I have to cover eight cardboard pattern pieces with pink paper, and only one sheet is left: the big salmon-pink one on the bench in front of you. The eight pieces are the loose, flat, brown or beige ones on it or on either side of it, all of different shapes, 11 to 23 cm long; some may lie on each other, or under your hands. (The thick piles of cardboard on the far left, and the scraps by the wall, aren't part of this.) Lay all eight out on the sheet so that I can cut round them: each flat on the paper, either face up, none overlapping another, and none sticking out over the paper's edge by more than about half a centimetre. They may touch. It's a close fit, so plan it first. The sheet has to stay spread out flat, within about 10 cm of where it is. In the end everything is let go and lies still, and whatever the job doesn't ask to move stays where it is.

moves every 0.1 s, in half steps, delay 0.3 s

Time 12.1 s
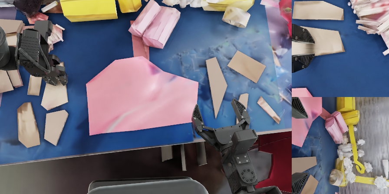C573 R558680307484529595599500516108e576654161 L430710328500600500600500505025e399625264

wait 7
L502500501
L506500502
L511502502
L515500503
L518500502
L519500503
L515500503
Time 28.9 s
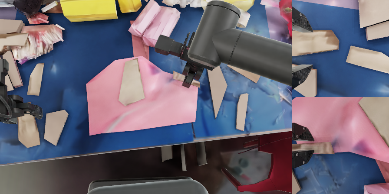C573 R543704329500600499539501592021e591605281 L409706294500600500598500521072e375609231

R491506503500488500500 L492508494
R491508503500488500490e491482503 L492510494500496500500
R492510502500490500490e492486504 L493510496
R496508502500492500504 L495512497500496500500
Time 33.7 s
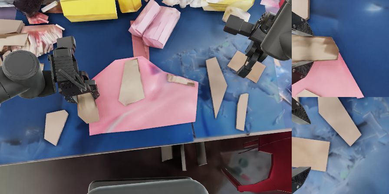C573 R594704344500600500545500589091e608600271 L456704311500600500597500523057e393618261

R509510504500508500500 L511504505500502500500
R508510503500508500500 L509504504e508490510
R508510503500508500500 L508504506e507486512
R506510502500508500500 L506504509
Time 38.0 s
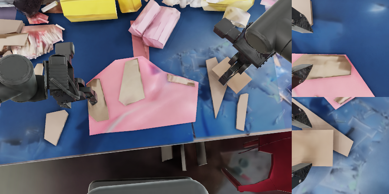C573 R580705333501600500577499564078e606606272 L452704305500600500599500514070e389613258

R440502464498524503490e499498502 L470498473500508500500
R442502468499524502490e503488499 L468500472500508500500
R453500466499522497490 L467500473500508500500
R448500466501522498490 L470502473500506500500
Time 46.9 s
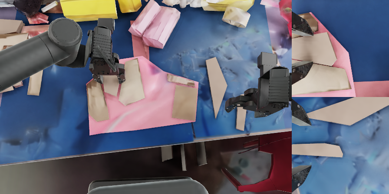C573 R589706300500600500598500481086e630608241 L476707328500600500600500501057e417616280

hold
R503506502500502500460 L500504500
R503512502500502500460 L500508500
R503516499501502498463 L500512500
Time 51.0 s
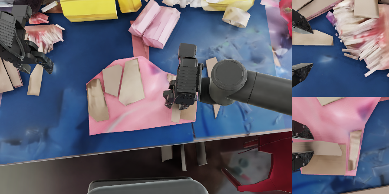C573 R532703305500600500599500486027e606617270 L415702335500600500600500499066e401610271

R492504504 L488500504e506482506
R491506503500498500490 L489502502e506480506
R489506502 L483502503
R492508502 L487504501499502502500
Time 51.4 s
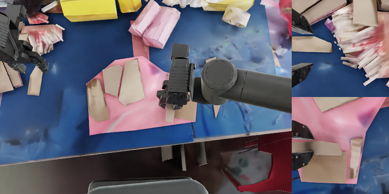C573 R528704305500600500599500486027e602617273 L411703335501600500600499500066e402610271

R492510502501498498490e489492509 L489506502
R493512503e489490509 L492506502
R495510504501498498504 L493510500
R499506504 L494508498
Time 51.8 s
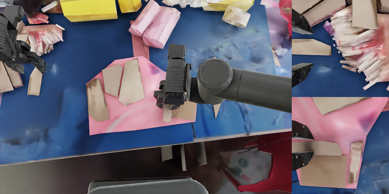C573 R526705305499600500599500487027e600617274 L409704335500600500600500499066e402608272

R501502503500500500490 L496504499e500492500
hold
L496498502
hold
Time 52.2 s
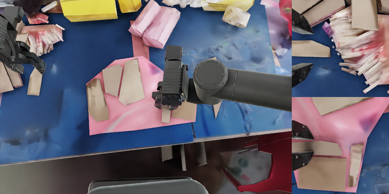C573 R525707306500600500599500488027e599616276 L408705335500600500600500499066e403608273

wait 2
R500500500500500500504
hold
R500500500500500500490
R500504500 L502504501500502500488
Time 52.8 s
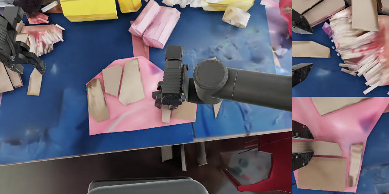C573 R525707306500600500599500488027e599616276 L408705336500600500600500499066e403607273

R502506501 L502508504500502500488
R503508499 L503516502500502500490
R501506498 L498520499
R501506498500500500504 L496522495
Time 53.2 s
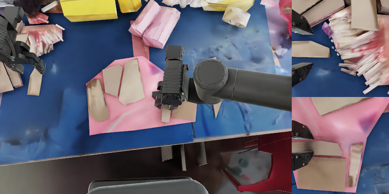C573 R525707306500600500599500488027e599616276 L408705336500600500600500498061e404608273

R500506500 L498520496
R500506500500500500490 L498518496
R500506500 L498518496
R501504498 L497516498
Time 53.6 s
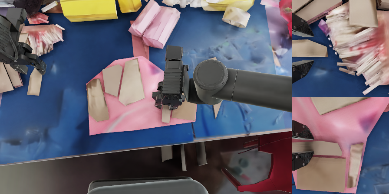C573 R525708306500600500599500488027e599616275 L408708336500600500600500497054e405609274

L497510498e502494501
Re498492503 L497506498e500490500
R500502500500500500504e498492503 L496500499
hold
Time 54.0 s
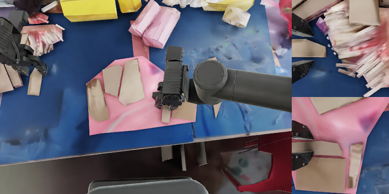C573 R525708306500600500599500488027e598617275 L408711336500600500600500497054e405610274

R498500499500500500490
hold
hold
R500500500500500500540 L500500500500500500477
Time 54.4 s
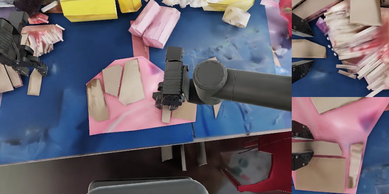C573 R525709306500600500599500488027e598616276 L408712336500600500600500498054e406609274

R500500500500500500540 L500500500500500500477
R500500500500500500535 L500500500500500500482
R500500500500500500517 L498500499500500500493
R500500500500500500506 L500500500500500500495
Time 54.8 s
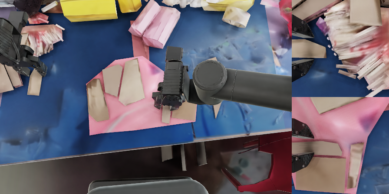C573 R525709306500600500599500488042e598616276 L408711336500600500600500498044e406609274

L500500500500500500495
R500486500 L498470499500500500495
R500470500 L498440499500500500505
R501474503 L499446504
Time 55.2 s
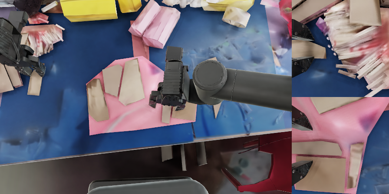C573 R525709306500600500599500488068e598616276 L408711336500600500600500498037e405608274

R511484512 L527468496503504499500
R526490515500498500500 L551480481500508500500
R533488522500496500500 L563484477499512497500e482480488
R535488523 L564486480501514498500e488480492
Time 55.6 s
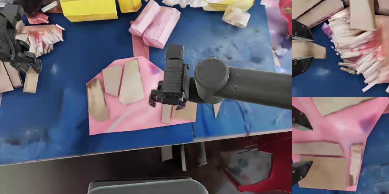C573 R525705306500600500599500488068e599614276 L409703336500600500600500497037e403605273

R532490524501496498500 L556490477502514501500
R533492522 L562494476500514500500
R533494522502496501500 L563496477500514500500
R538496523500496500500 L563496477500514500500
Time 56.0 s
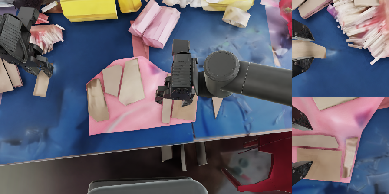C573 R531703309500600499600500491068e602612274 L421701331500600500599500490037e400602271

R538496523 L564498476500514500500
R535496523501498498500 L564498476500514500500
R534498521501496498500 L564498476500514500500
R536498522501496498500 L563498477500514500500
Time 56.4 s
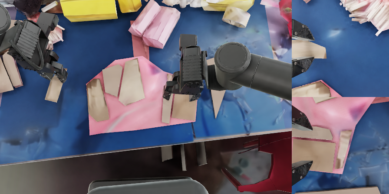C573 R537702312500600499600500495068e604610273 L433700327500600500598500481037e400601271

R536498522500496500500 L563498477500514500500
R536498522500496500500 L563498477500514500500
R538500523501496498500 L564498476501514498500
R536500522 L564500476501514498500e517512511
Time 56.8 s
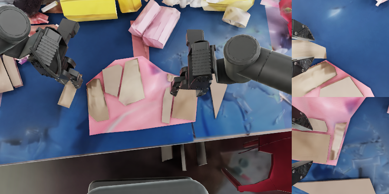C573 R543701316500600499600500498068e605609272 L446700322500600500596500472037e402601272

R536500522500496500500 L564500476500514500500e522514514
R536500522 L568502473498514499500
R538500523501498498500e506506494 L567500475498514499500
R537502520501496498500e505508496 L566500477500514500500
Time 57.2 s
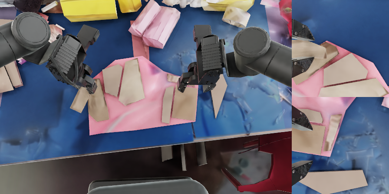C573 R549701319500600499600500502068e606608272 L458700317500600501593500463037e405602274

R535502519 L566502477500514500500
R535502519500496500500 L565502474498514499500
R536502522 L564502476501514498500
R535502523501496498500 L566502477501514498500
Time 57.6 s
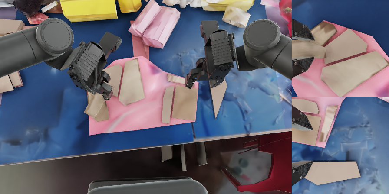C573 R555701323500600499600500505068e606609271 L471700313500600500589500454037e411603278

R532504521501496498500 L564506476500514500500
R528504519502496501500 L558506478500512500500
R522502514 L539504485500508500500e525518509
R523506513500498500500 L529508488498508499500e520520506
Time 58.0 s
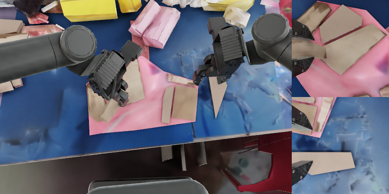C573 R562702327500600499600500508068e606608272 L484700308500600500584500446037e418604281

R526512512 L528512490498510499500
R521512512501498498500 L524510492500508500500
R514510507500496500500 L515508496500508500500
R511508505 L509508497500512500500
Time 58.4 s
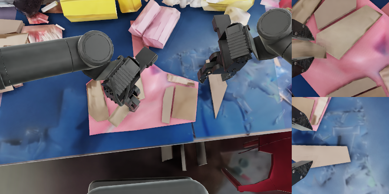C573 R566703329500600500599501511068e605608272 L491702305500600500580500440037e424606284

R513508506498496499500 L509508497500514500500
R511508505 L511508498498514499500
R508510506501496498500 L508508498498512499500
R509512504501494498500 L508508498500512500500
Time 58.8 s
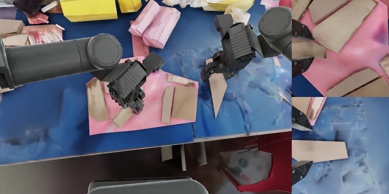C573 R569705331499600500599501513068e604609273 L494704304500600500575500434037e427607285

R506512502 L508510498500510500500
R506510502 L507510497501508498500
R506508502 L503506499
R504504501 L502502497
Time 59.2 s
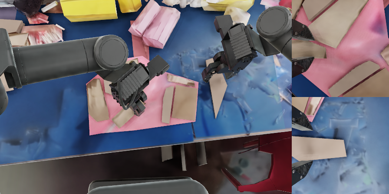C573 R570707332500600500599500517068e603610274 L496705303500600500569500428037e430608285

hold
hold
hold
R503504499 L503500499
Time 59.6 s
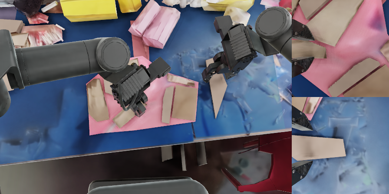C573 R571708332500600500599500517068e603610274 L496706303500600500567500426037e431609285

R503510499 L507502500
R501510498 L504508501
R500510500 L502512501
R500508500 L499514502
R500510500 L502516501
R502506501 L502510501
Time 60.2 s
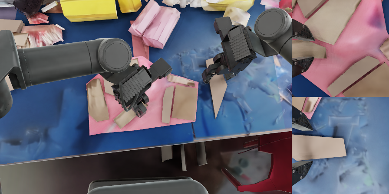C573 R571710332500600500598500517068e603611274 L497707303501600500567500426037e431610285

L502504501
hold
hold
hold
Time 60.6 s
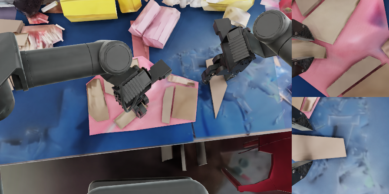C573 R571711332500600500599500517068e602611274 L497709303501600500567500426037e432611285

R500500500500500500479 L499502502499498502514
R500500500499500502479 L499502502499498502512
R500500500499500502483 L499500502500500500509
R500500500500500500492
R500500500500500500492
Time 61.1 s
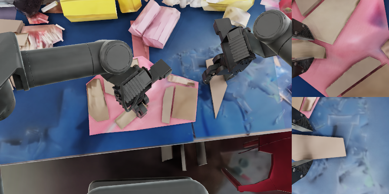C573 R571711332500600500599500517060e602611274 L497710303500600500567500426042e432611285

R498500499500500500492
R500484500 L501488498
R501466498 L501478498
R481464499 L486458503
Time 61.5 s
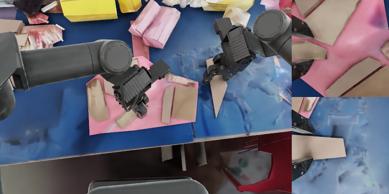C573 R571711332500600500599500517056e602611274 L497710303500600500568500426048e432611285

R458470498 L473442504
R445480497500496500490 L467434507
R445482497 L468434505e463470490
R445486497500496500490 L463438504e462472489
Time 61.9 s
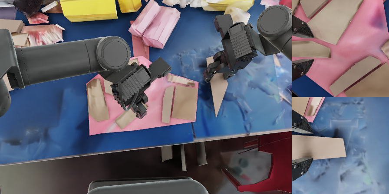C573 R569706331500600499599500516056e603609274 L496704302500600499567499426048e430608285

R443490496 L462442503
R443492496500496500490 L452448504
R444494494 L445454504
R443496496502496501490e479512510 L437466504
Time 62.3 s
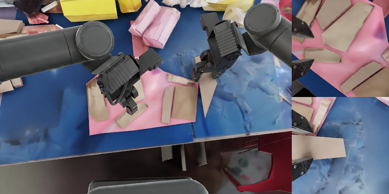C573 R558703331500600499598500518056e599609276 L489692303500600499567499426048e422602283

R441498494e477516509 L435474504
R438500492 L431484502
R440498493500496500490 L431488502
R441498494 L430494501
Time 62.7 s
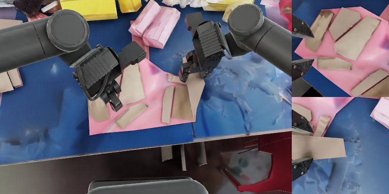C573 R547702330500600500598500520056e595609279 L477684303500600499567499426048e413597279

R441500494 L432498501
R442502493500496500490 L432502498e459494468
R442502493 L432502498e460492466
R446502495 L430498501
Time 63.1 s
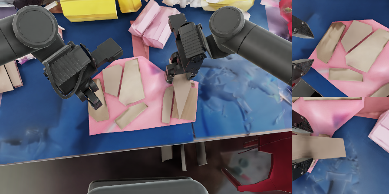C573 R535701329500600500598500522056e590611281 L463682304500600500567500426048e404597273

R453504495 L440500501
R466504497500498500490 L458502498
R471506497 L468504498e483492482
R472506498e476516503 L472506498e485486483
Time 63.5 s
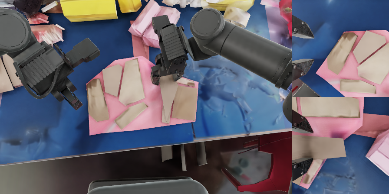C573 R524702328500600500597500524056e583612283 L449682304500600500567500426048e396597267

R476506496498498499490e479516503 L474502502
R482506498 L481502499
R486504500500498500490 L487504498
R488504499 L489506498e496484492
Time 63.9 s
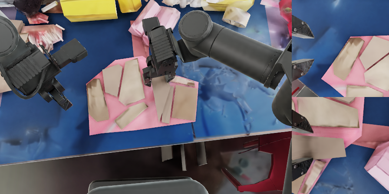C573 R518703327500600500597500525056e579614285 L443683303500600500567500426048e393596263

R488506499500496500490 L489508498e497476493
R490508501 L486504503
R493508500 L487508501
R496510499 L491510499
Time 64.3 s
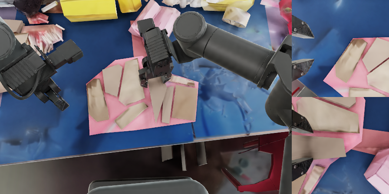C573 R515704326500600500596500526056e576615285 L441684303501600499567499426048e391596262

R496512499500498500490 L495512497e499484497
R497508501 L498508499e501482498
L494500501
hold
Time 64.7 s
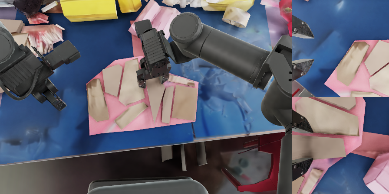C573 R514705326500600500596500528056e574616285 L439685303501600500567499426048e391594261

hold
hold
R500506500
R500512500
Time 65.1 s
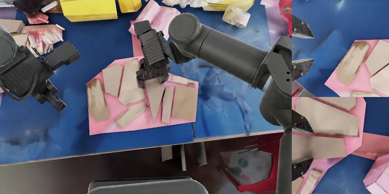C573 R513706326500600500596500528056e574616285 L438686303500600500567500426048e391592261

R500516500
R500516500
R498514499
R499508497
hold
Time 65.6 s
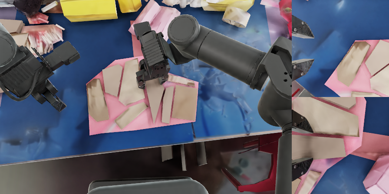C573 R513708327500600500596500528056e573617285 L438686303500600500567500426048e391592261

hold
hold
R500500500500500500514
R500500500500500500509
